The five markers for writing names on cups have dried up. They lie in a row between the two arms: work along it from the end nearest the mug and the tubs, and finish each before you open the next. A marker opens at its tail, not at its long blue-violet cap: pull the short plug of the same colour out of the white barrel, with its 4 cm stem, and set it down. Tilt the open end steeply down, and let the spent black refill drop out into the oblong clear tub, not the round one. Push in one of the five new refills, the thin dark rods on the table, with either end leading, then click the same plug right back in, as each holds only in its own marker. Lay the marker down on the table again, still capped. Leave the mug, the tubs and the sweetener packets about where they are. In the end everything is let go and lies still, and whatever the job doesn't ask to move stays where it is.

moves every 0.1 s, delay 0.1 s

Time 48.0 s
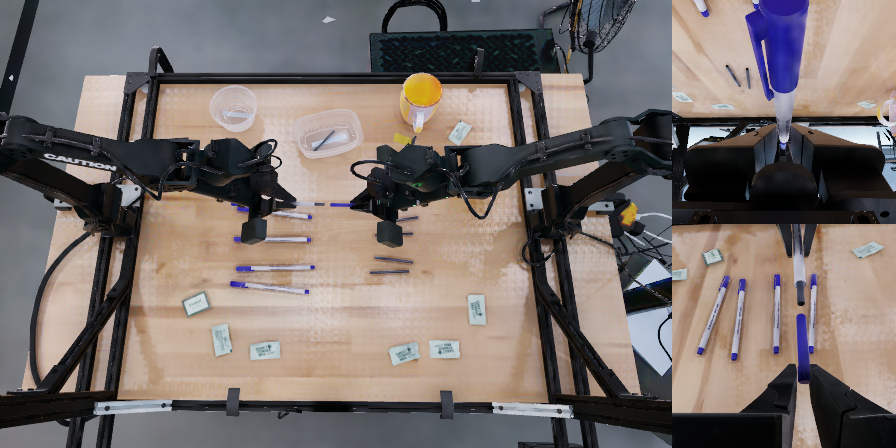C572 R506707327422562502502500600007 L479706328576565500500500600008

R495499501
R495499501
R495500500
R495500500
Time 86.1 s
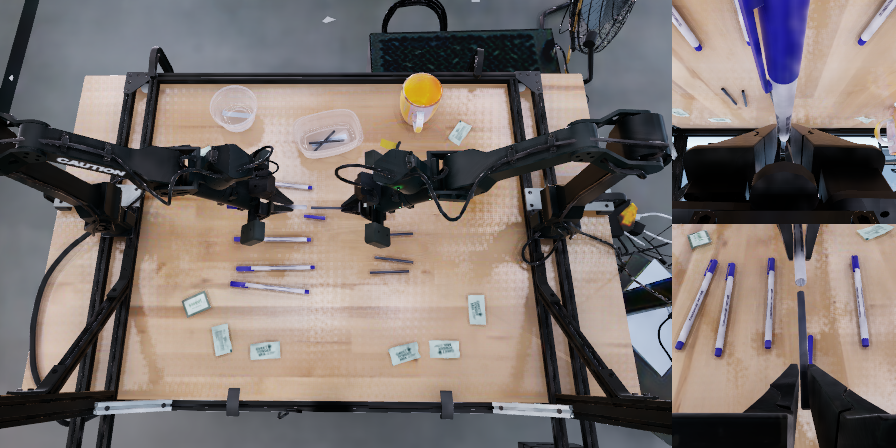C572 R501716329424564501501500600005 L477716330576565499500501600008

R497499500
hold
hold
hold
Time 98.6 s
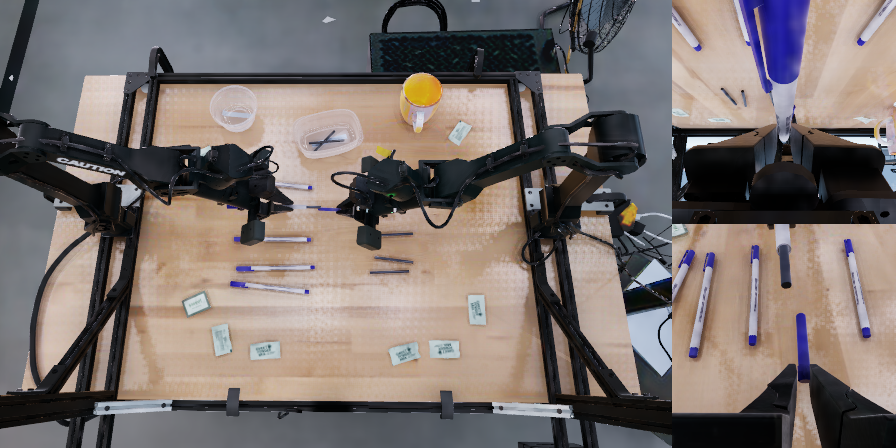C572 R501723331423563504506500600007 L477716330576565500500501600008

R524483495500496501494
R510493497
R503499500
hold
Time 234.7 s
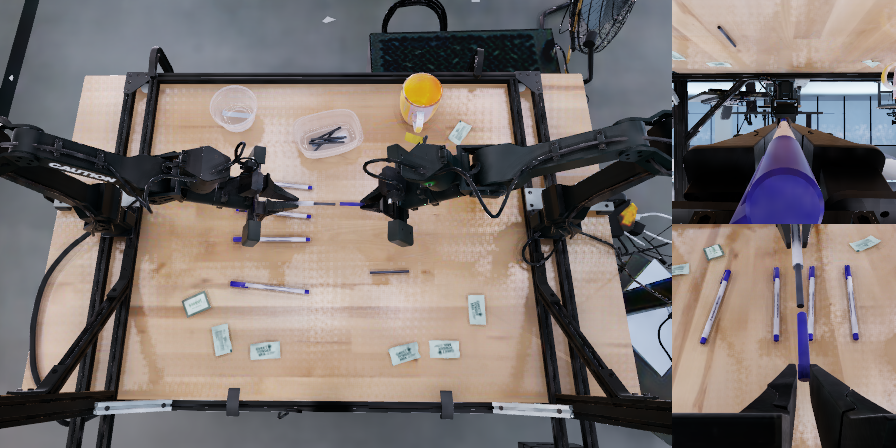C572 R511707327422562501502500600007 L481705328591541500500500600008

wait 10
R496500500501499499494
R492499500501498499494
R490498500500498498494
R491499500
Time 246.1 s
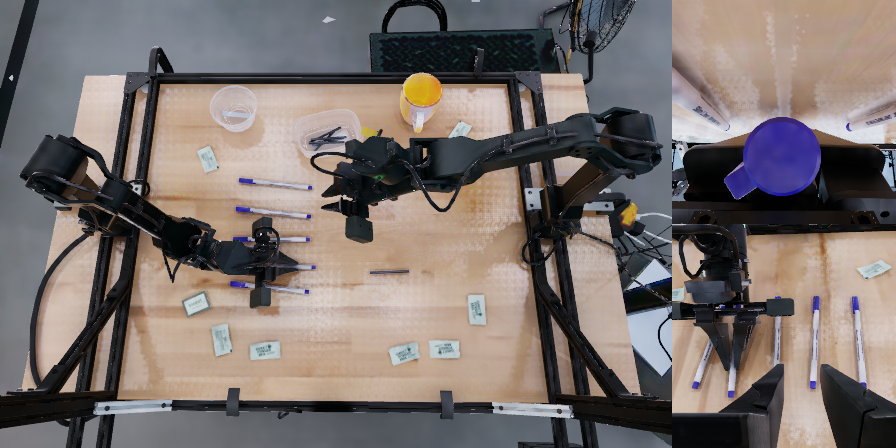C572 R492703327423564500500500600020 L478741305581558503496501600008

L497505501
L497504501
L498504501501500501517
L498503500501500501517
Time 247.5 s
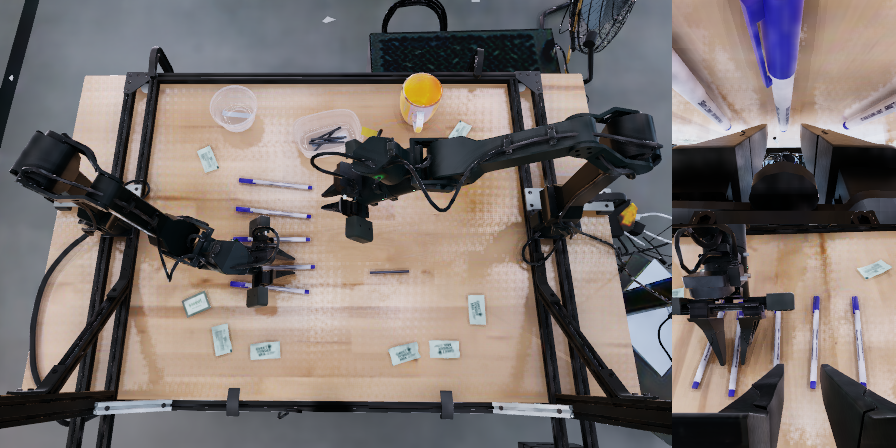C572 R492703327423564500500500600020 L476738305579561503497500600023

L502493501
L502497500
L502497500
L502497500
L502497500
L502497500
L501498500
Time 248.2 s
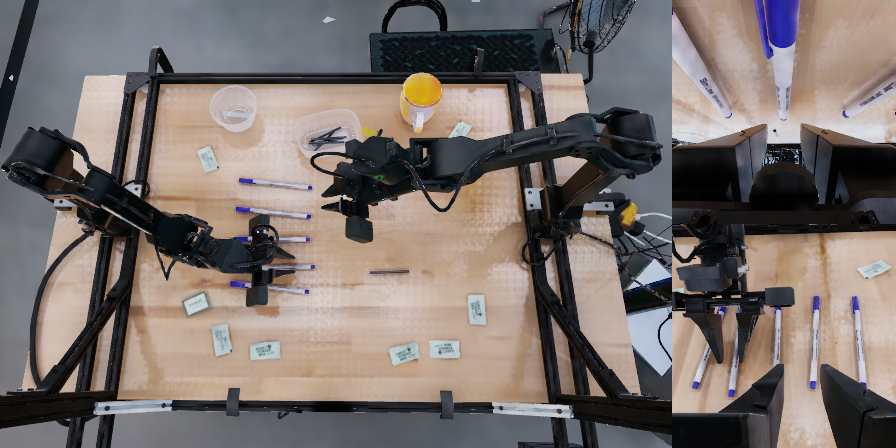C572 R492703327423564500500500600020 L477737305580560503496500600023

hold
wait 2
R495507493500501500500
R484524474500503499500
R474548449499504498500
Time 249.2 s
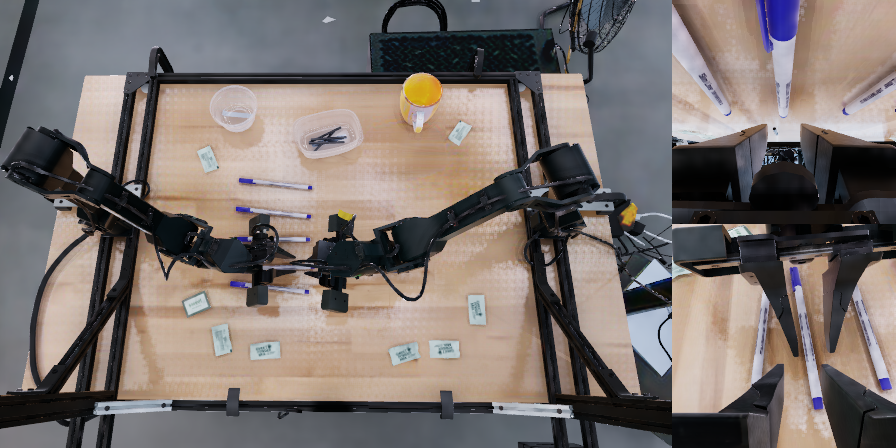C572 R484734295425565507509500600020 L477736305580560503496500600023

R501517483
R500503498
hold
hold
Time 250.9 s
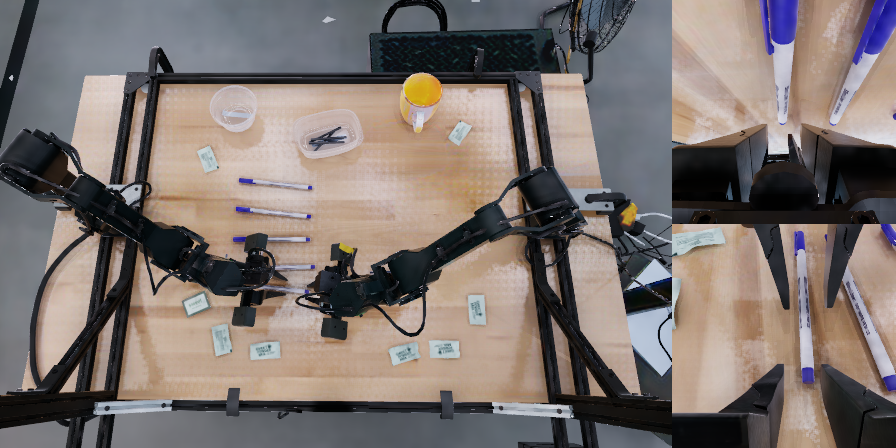C572 R484738291424564508511500599020 L473737293575565494509499600023

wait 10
R500503501 L501502500
R500505501 L502504500
R499505502 L503505500
R499505502 L503505500
R499505501 L502505500
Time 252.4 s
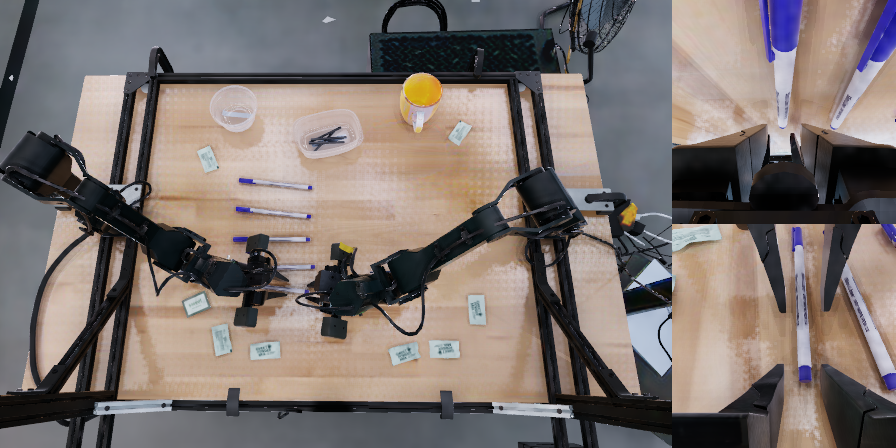C572 R484739292424564508511500599020 L474739293575565494509500600023

R499504501 L502504499
R500504502 L502504500
R500503501 L502502499
R500504500 L501503500
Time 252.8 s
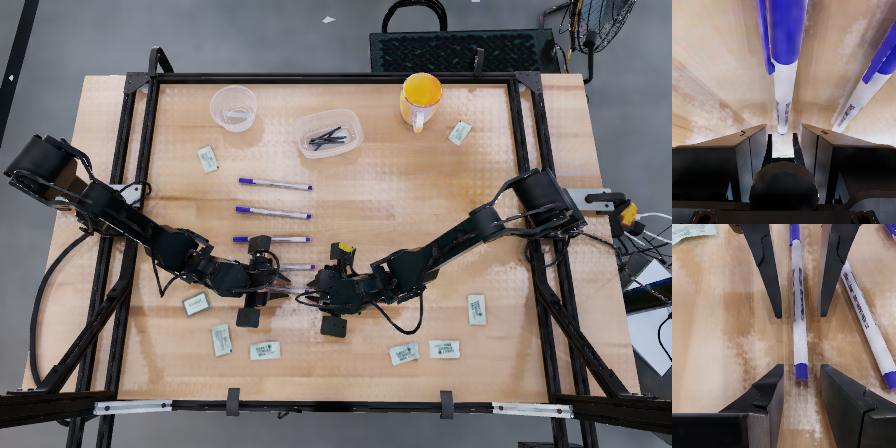C572 R484741292424564508511500599020 L474740293575565494509500600023

R500503500 L501503500
R499504500 L499506500
R499505500 L499505500
R500505499 L500505500
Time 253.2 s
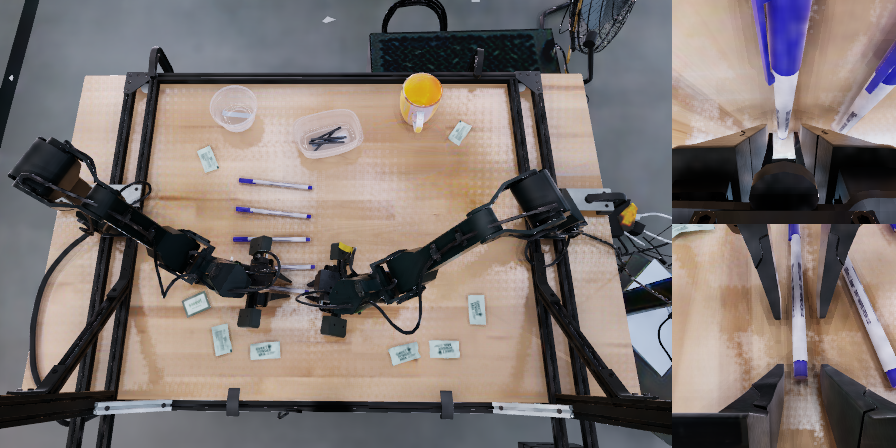C572 R484742292424564508511500599020 L474741293575565494509500600023

R500504500 L500505501
R500505500 L500504499
R500504500 L499504500
R501503500 L499503500
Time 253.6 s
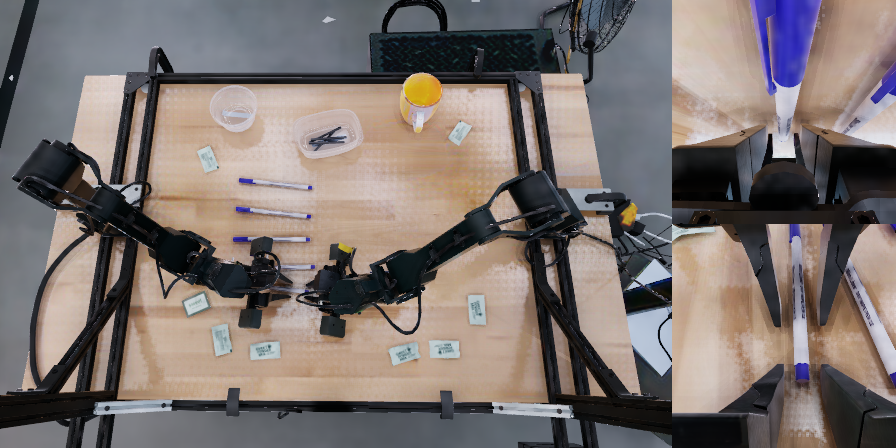C572 R483742292423563508511500599020 L475742293576564493509500600023

R501503500 L499503501
R502505501 L498503500
R501503500 L498503501
R501502501 L499502501
R501502500 L499502501
R501502500
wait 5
R501502501 L499502501
hold
R501502501
hold
hold
R501502501
hold
R501502500
L499502500
hold
hold
hold
hold
R501502501
hold
L499501501
R502501501
R502501501500499499480 L499501501500500500477
R502502501500499499480 L499501501500500500477
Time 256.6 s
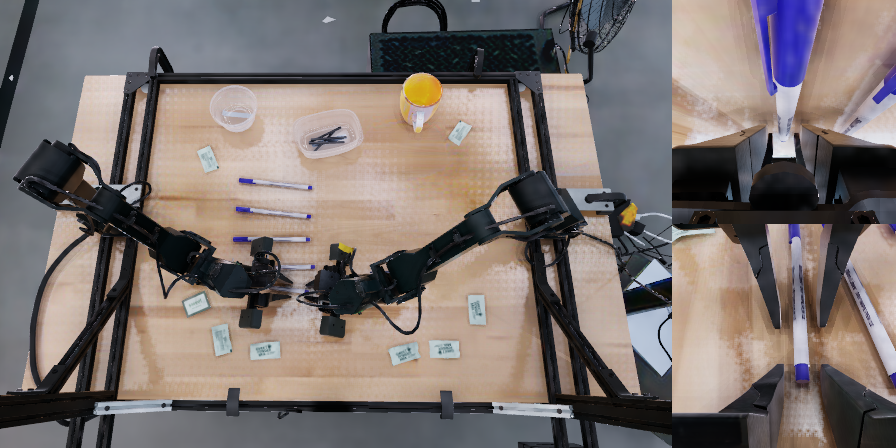C572 R483742293423563508511500599011 L475742293576564493509501600013

R501501499500500499490 L499501501500500500487
R501499498500499500494 L499501500500500501493
R500499499500499500494 L499502500500500501493
R501501500500499500494 L500501500500500500493
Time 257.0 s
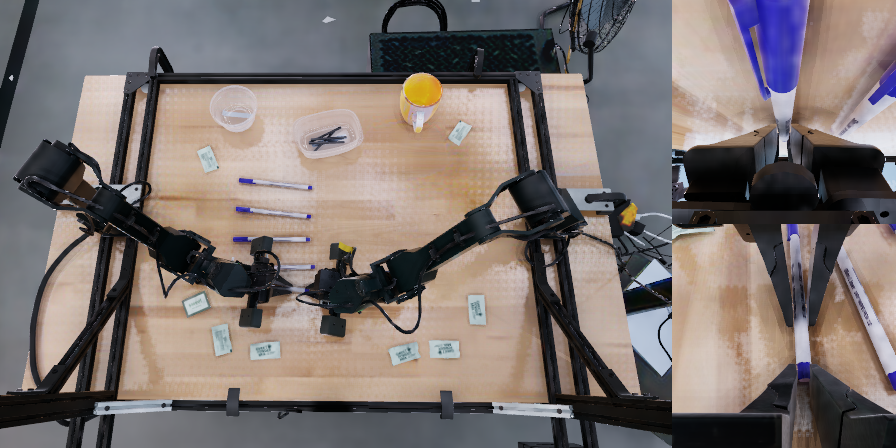C572 R483742293423563508511500599007 L475742293577564494508500600008

hold
hold
R507501500 L494501500
R511499499 L490500500
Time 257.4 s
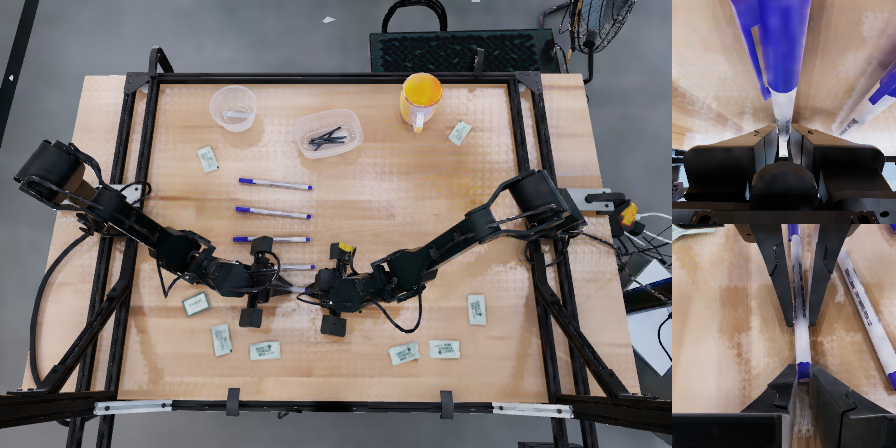C572 R484742293423563507510501599007 L475742294577564494508500600008

R514500499 L488500501
R500500500 L500500500
R500500500 L500500500
hold
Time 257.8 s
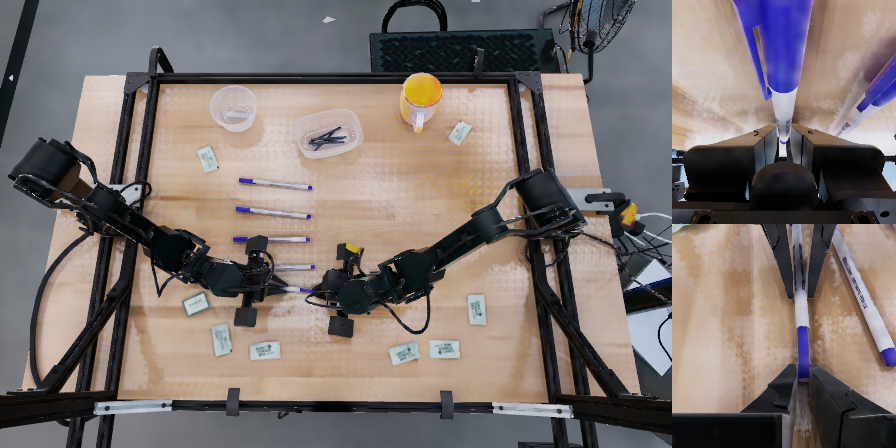C572 R486742292423563507510500600007 L474742294577563493508501600008

R503501500
hold
hold
R504500500 L497499500
R507499499 L494497501501500501493
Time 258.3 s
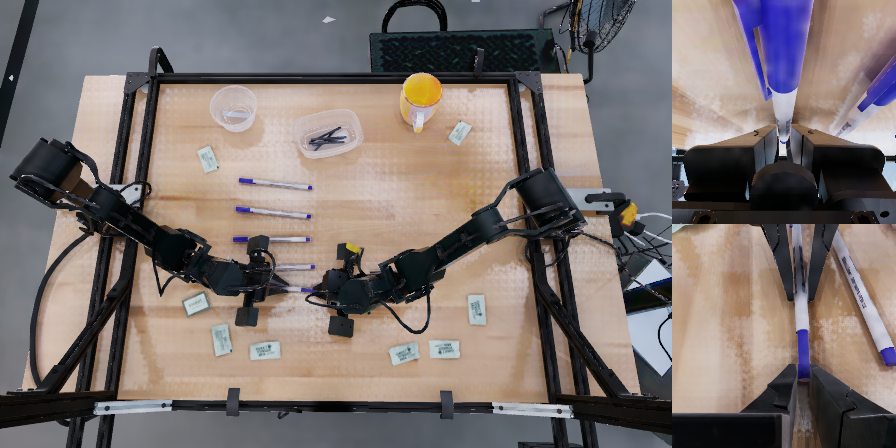C572 R487742292423563508510500600007 L473742294577564493508501600008

R509500499 L491498500
R508500499 L490499500
R505499499 L492500500
R503500500 L497500500
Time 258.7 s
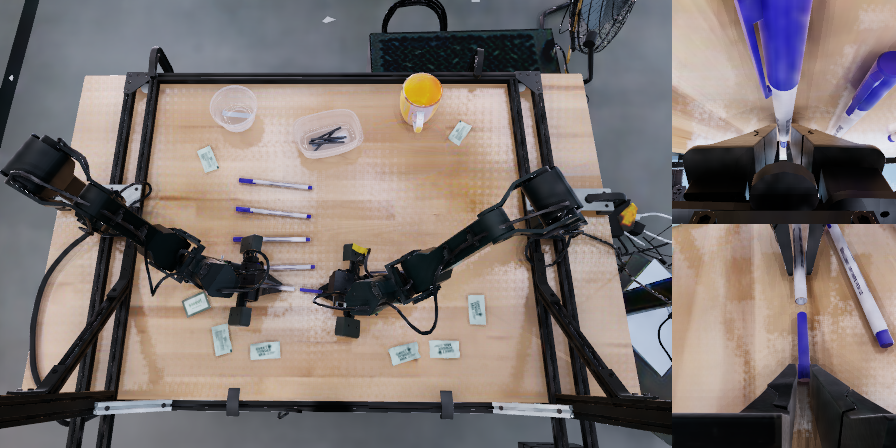C572 R490742292423563508510500600007 L469742294576565494509499600008

hold
R500499500500500500515
R499499500500500500515
R499499500500500500512
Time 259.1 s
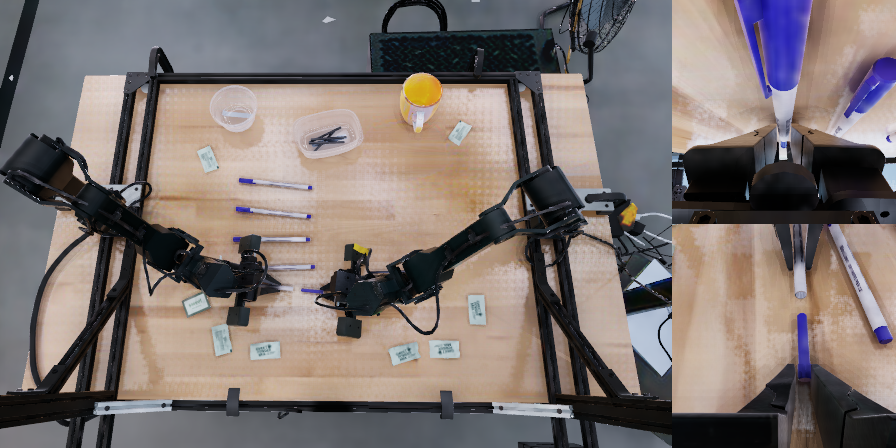C572 R491742291423564507509500600018 L469742294576565494509499600008

hold
hold
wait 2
R500495500 L500494500
R500492500 L500488500
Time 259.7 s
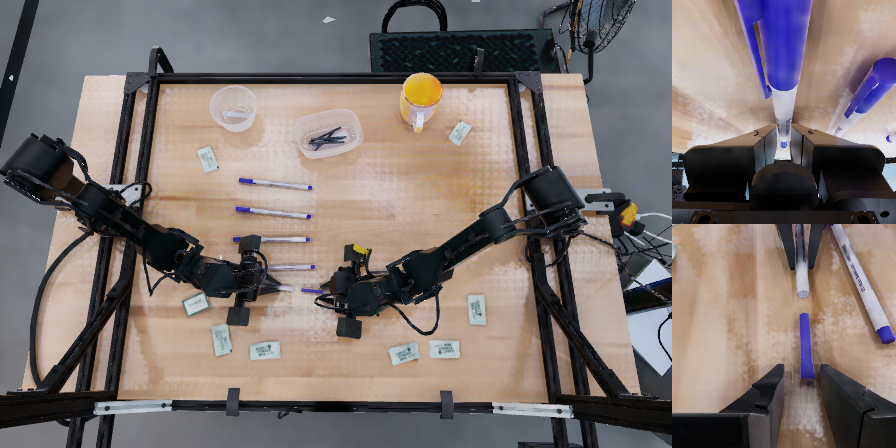C572 R491742292424564507509500600020 L468742294575566494509499600008

R500489500 L501483499
R499486499 L502482499
R498484499 L502482500
R498486499 L502484499
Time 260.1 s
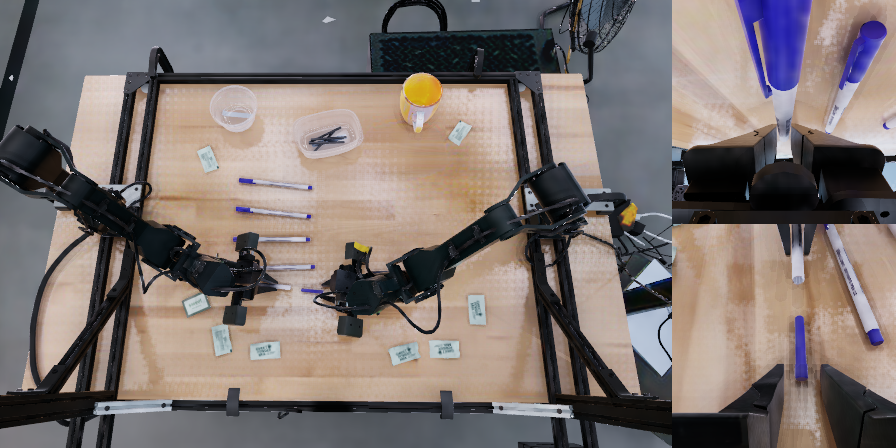C572 R491740292424565508509499600020 L468737294574567494509499600008

R499491499 L503489499
R499495498 L502495499
R499496499 L502497500
R498496499 L501497500
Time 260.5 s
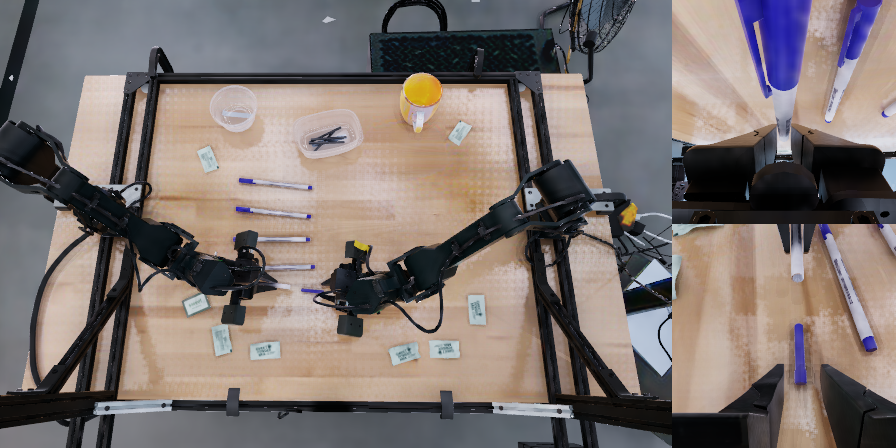C572 R491738292424565508509499600020 L468735294574567494509499600008

R498497498 L502497500
R499497499 L502496499
R499497500 L502497499
L501498499
hold
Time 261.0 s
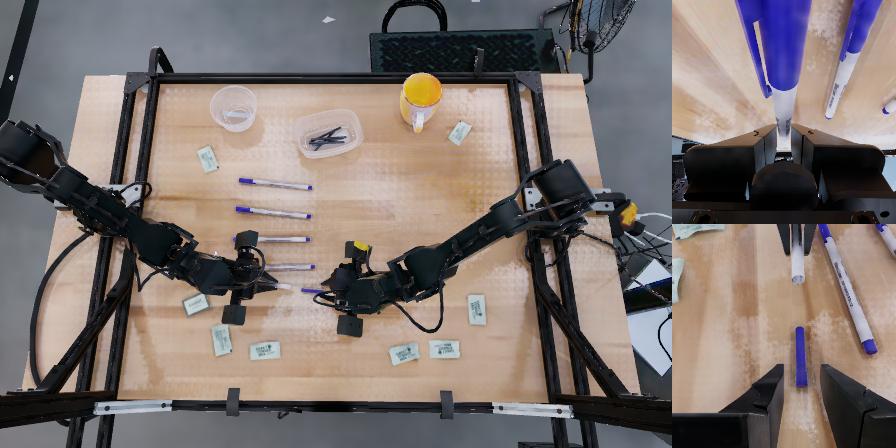C572 R491737292424565508509500600020 L469734294575566494509499600008

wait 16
L505499508503497501493
L519497529510491500493
L533494559520483500493
L538491586528476503493
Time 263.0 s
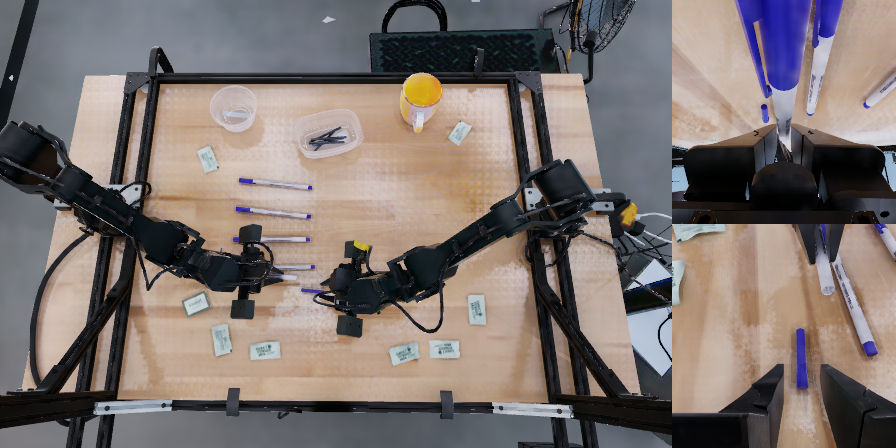C572 R491737292424564507509500600020 L475733305575566511497486599008

L533487605533472507493
L522484615534471512493
L508482614532471516493
L496482602527474518493
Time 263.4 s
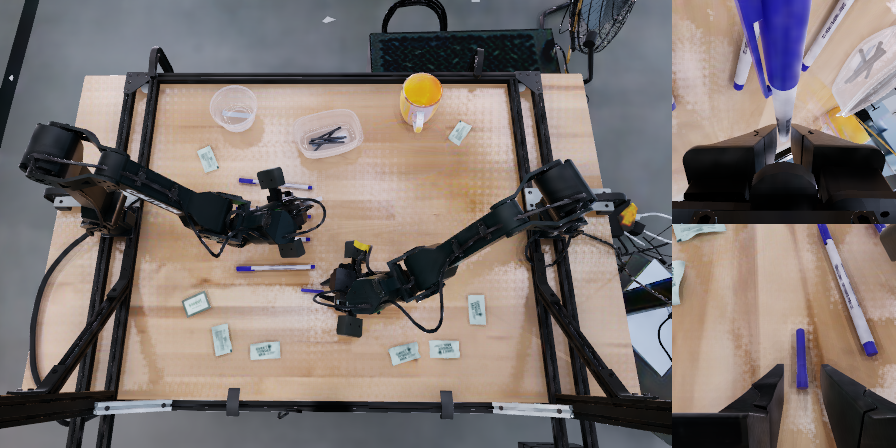C572 R491737292424564507509500600020 L484727349549558565469442575008

L490484580521480516493
L491489549512487511493
L496496518505495505493
L500499503
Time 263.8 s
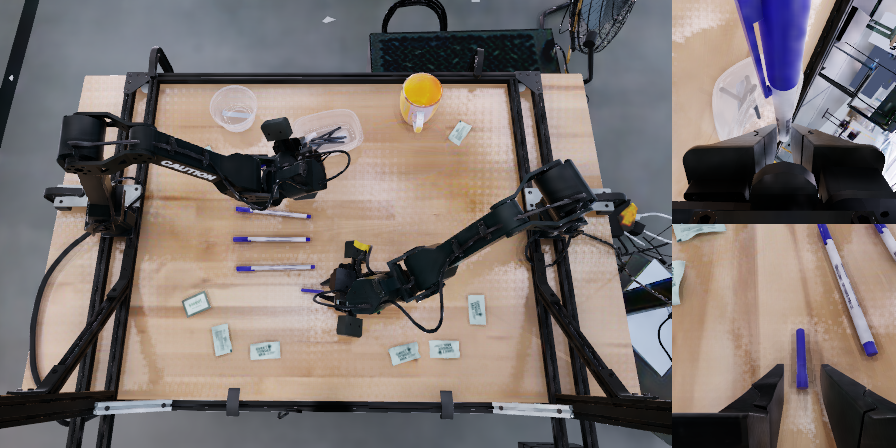C572 R491737292424564507509500600020 L480723371527550583468424556008

hold
hold
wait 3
L500500500500501503493
L502498501502503509493
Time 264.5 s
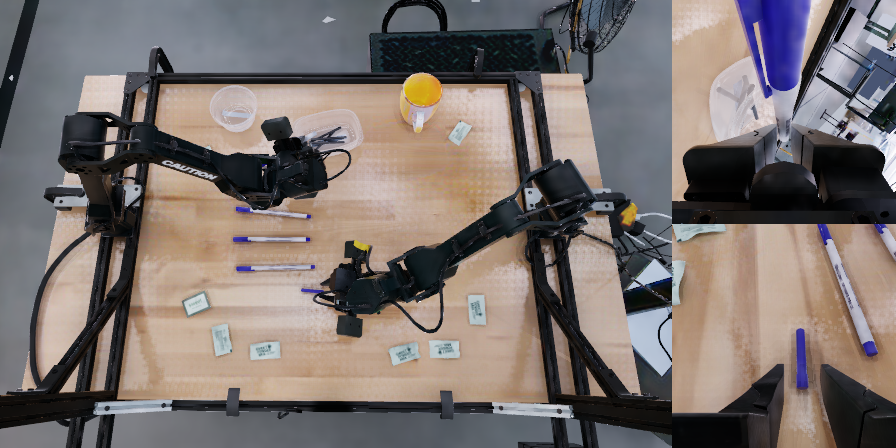C572 R491737292424564507509500600020 L481723371526549583468423556008

L505496501503506516493
L506494502505508524493
L507492503506510530493
L507491503505513534493
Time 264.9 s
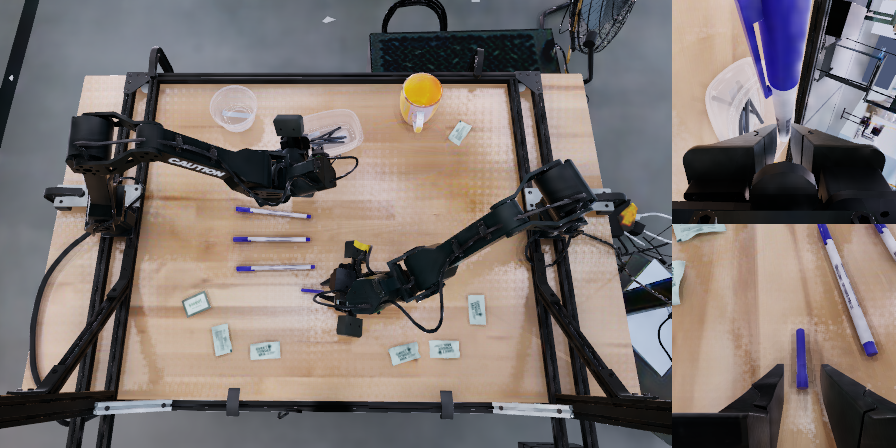C572 R491737292424564507509500600020 L483721372520552583499415553008

L505489503505514536493
L504487503505514537493
L503487503504513535493
L501487503502513531493
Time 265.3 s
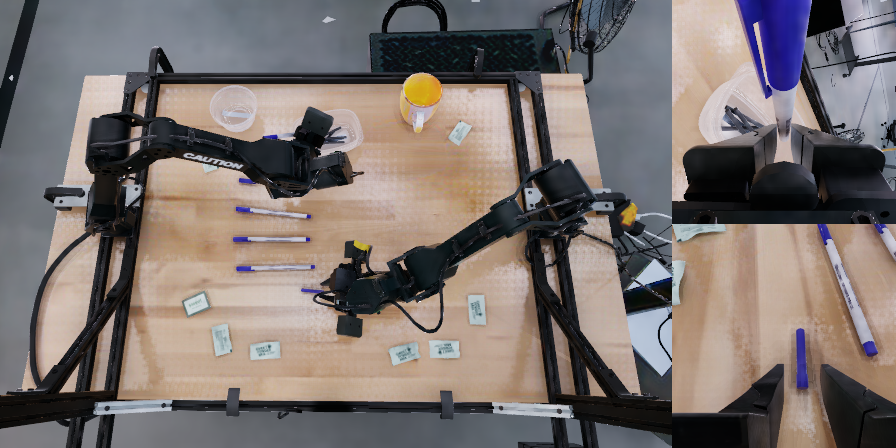C572 R491737292424564507509500600020 L485716373509556583550426545008

L500489503501511527493
L500491503501508521493
L500494502501505512493
L500498501500502505493
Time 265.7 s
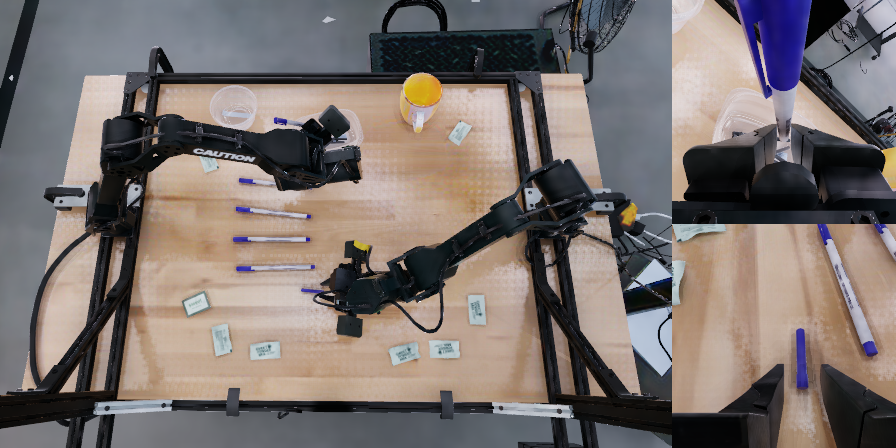C572 R491737292424564507509500600020 L485713374502557582575445537008

hold
hold
hold
hold
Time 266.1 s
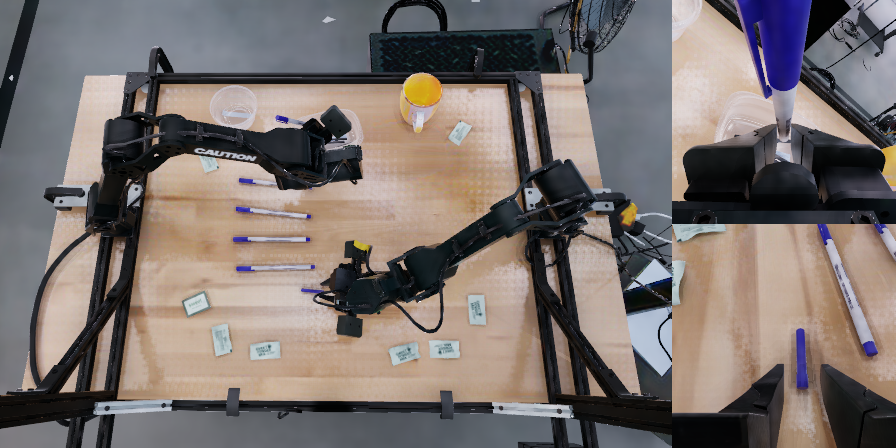C572 R491737292424564507509500600020 L485713374502557582576446536008

hold
L500500498499500498493
L498500493496499492493
L496501487490497484493
L496501480485495477493
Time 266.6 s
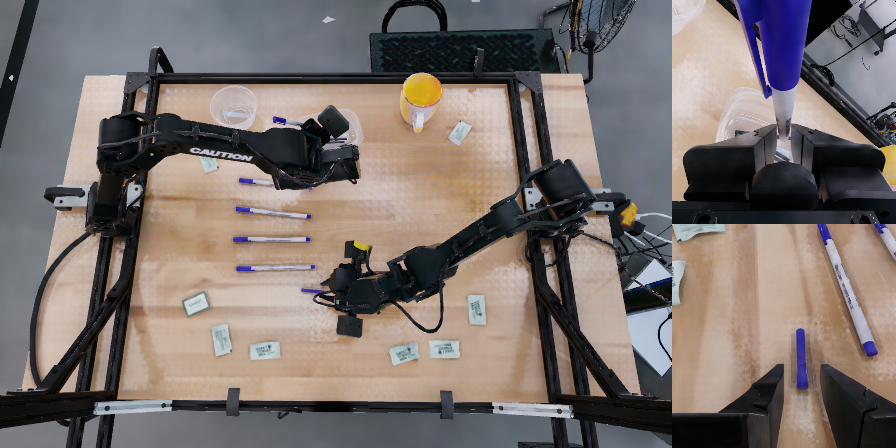C572 R491737292424564507509500600020 L484713372505560580571442539008

L496500475480494472493
L495499469476493468493
L494498463472493466493
L493497459469493466493
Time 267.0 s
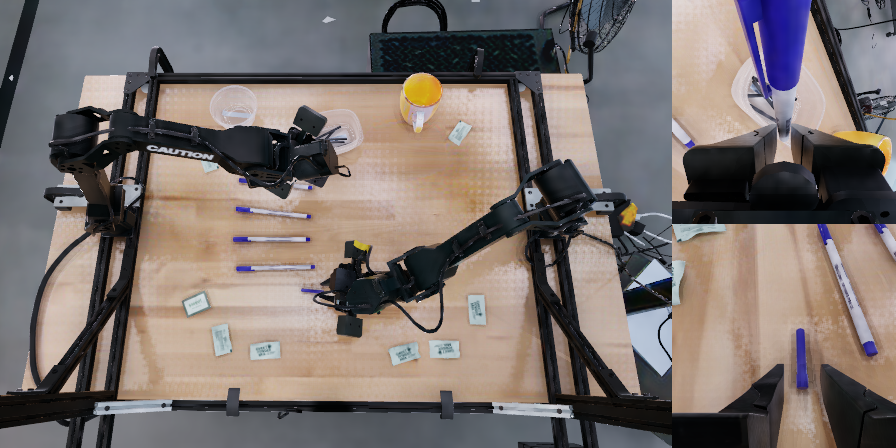C572 R491737292424564507509500600020 L482712360529575559535434567008

L491495457466494468493
L490493455466496470493
L488492456466498474493
L486491458468499478493
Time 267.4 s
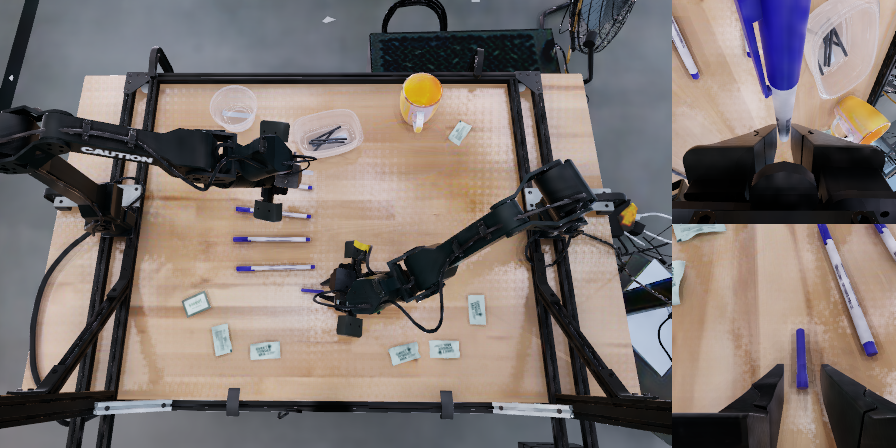C572 R491737292424564507509500600020 L479710344556577531507458591008

L485491463471500482493
L487492469475501486493
L489495477481502491493
L493497486489501495493
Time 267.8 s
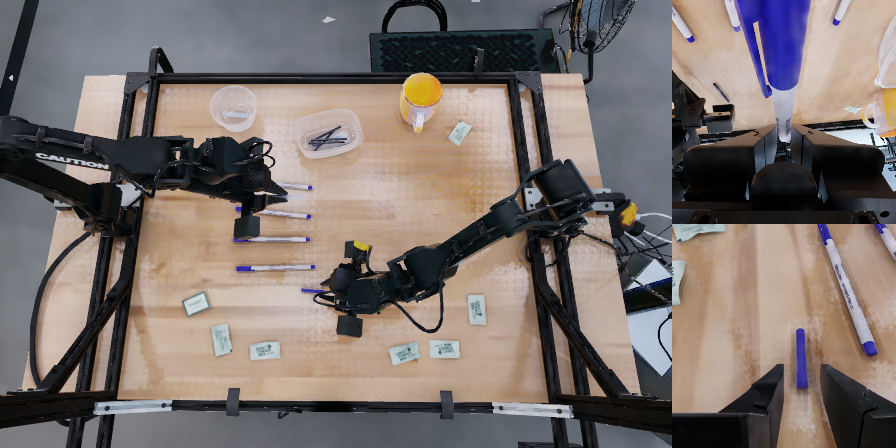C572 R491737292424564507509500600020 L474707330573568504500494600008

L497499494496500498493
hold
hold
hold
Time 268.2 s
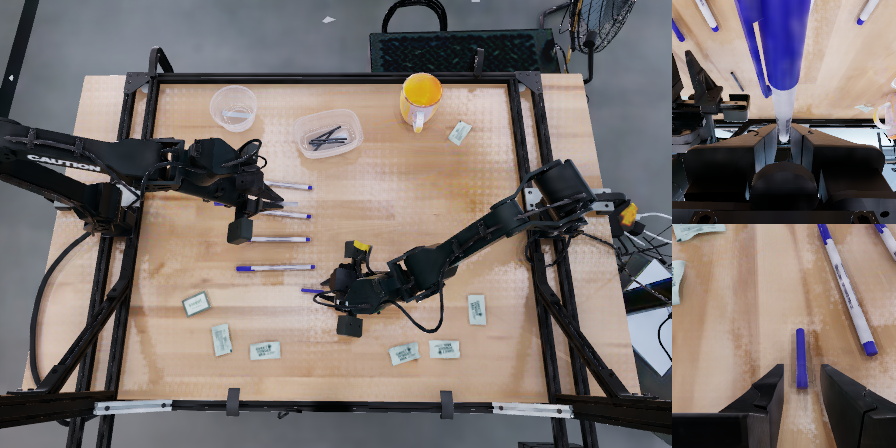C572 R491737292424564507509500600020 L473706327576565499500501600008

hold
R503500500
R512498502500499500500
R524498504500497500500
R535497507500496500500
